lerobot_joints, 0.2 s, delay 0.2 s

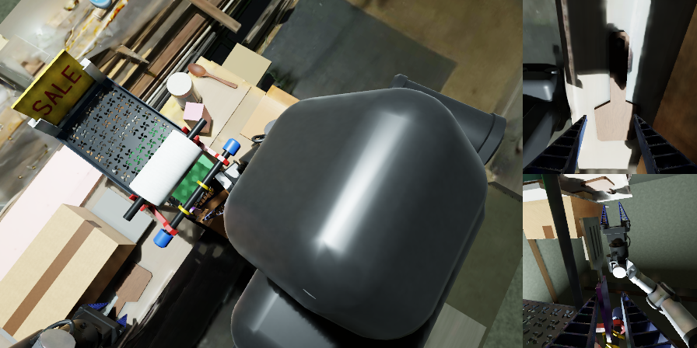R joints -3 -24 34 -87 -134 48 -30, 264 64 171, 29 96 -1, -95 29 9, 30. L joints -55 76 -84 -73 107 45 -4, 349 422 44, 4 -7 -100, 100 3 4, 61. Camera 113 25 950, 10 -16 -98, -86 -51 0
{"right_j1.pos": -2.8, "right_j2.pos": -23.9, "right_j3.pos": 33.9, "right_j4.pos": -87.1, "right_j5.pos": -133.8, "right_j6.pos": 47.7, "right_j7.pos": -29.6, "right_grip.pos": 29, "left_j1.pos": -54.6, "left_j2.pos": 76.4, "left_j3.pos": -84.1, "left_j4.pos": -73.0, "left_j5.pos": 107.4, "left_j6.pos": 45.2, "left_j7.pos": -4.2, "left_grip.pos": 59}

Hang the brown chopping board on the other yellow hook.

{"right_j1.pos": -1.1, "right_j2.pos": -26.3, "right_j3.pos": 32.6, "right_j4.pos": -88.2, "right_j5.pos": -134.9, "right_j6.pos": 49.6, "right_j7.pos": -29.9, "right_grip.pos": 30, "left_j1.pos": -54.6, "left_j2.pos": 76.4, "left_j3.pos": -84.1, "left_j4.pos": -73.0, "left_j5.pos": 107.4, "left_j6.pos": 45.2, "left_j7.pos": -4.2, "left_grip.pos": 60}
